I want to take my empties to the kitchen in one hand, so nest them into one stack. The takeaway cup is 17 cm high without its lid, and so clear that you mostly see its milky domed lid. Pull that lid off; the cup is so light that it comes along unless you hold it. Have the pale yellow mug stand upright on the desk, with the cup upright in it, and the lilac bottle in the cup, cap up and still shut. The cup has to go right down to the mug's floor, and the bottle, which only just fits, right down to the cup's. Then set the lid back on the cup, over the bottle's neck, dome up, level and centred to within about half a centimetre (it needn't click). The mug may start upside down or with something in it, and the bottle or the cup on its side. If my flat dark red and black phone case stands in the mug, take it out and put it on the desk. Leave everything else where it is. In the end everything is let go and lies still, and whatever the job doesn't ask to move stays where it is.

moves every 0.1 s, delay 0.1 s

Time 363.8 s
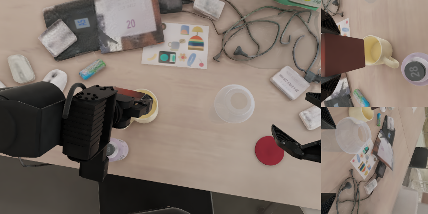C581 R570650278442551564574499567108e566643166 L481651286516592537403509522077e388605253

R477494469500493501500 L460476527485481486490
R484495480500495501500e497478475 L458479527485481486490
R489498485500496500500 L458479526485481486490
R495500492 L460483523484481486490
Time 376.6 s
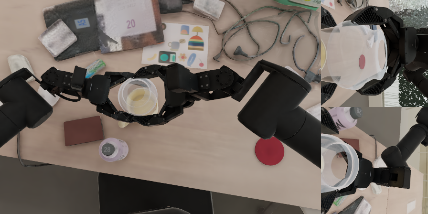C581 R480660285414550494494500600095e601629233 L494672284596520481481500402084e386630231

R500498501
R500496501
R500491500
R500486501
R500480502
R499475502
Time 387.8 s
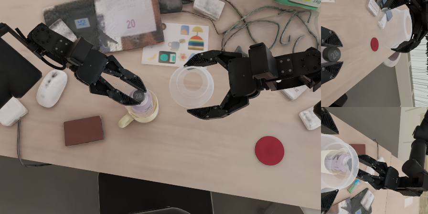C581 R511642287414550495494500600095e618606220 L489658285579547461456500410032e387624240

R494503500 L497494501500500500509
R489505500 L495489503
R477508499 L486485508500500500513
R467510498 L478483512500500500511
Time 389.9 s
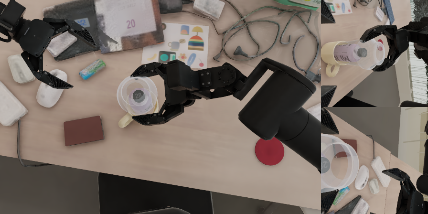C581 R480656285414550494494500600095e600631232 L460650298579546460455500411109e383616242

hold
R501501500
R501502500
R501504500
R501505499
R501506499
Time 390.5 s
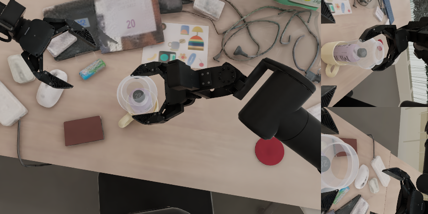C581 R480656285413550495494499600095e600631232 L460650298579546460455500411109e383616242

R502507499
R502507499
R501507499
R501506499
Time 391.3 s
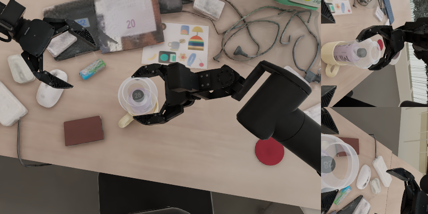C581 R480659285413550495494499600095e600631231 L460650298579546460455500411109e383616242

R501503499
R501502499
R501502499
hold
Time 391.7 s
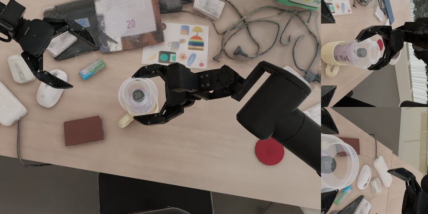C581 R480660285413550495494500600095e600631231 L460650298579546460455500411109e383616242

hold
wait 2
R500500500500500500514
R500500500500500500514
R500500500500500500511
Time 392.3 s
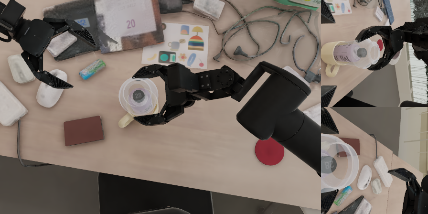C581 R480660285414550495494500600098e600631231 L460650298579546460455500411109e383616242

R500500500500500500506
hold
hold
hold
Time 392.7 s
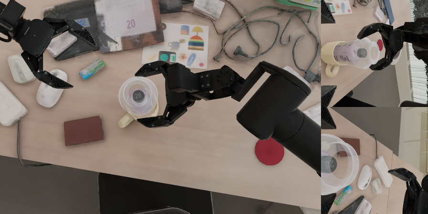C581 R480660285414550495494500600108e600631231 L460650298579546460455500411109e383616242

hold
R506496500
R513492500
R526483502
R535478502
R541476504
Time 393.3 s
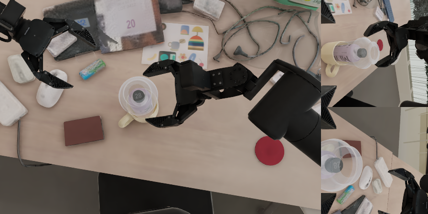C581 R488656285414550494493501600108e605627228 L460650298579546460455500411109e383616242

R541476503
R531482503e515481486
R521489502e508490490
R509494500
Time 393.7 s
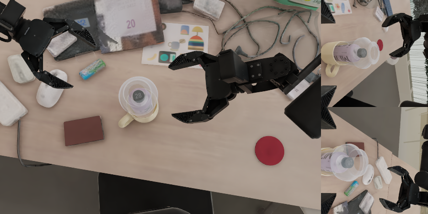C581 R502648287414550495494500600108e613617224 L460650298579546460455500411109e383616242

R503497500
hold
R499499499
R499498499
R499498499
hold
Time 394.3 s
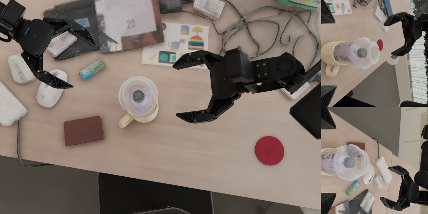C581 R503648287414550495494500600108e613616222 L460650298579546460455500411109e383616242

hold
hold
hold
hold
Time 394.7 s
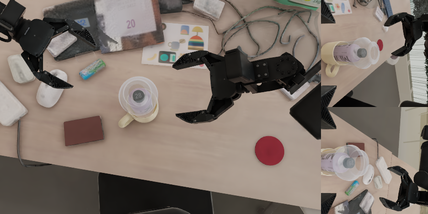C581 R503647287414550495494500600108e613616222 L460650298579546460455500411109e383616242

hold
hold
hold
hold
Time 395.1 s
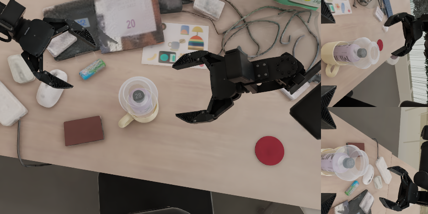C581 R503647287414550495494500600108e613616222 L460650298579546460455500411109e383616242

hold
hold
hold
hold
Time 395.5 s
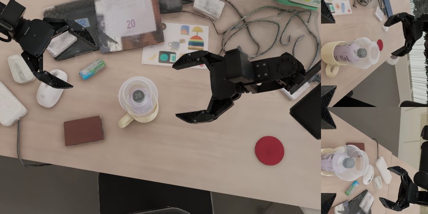C581 R503647287414550495494500600108e613616222 L460650298579546460455500411109e383616242

done
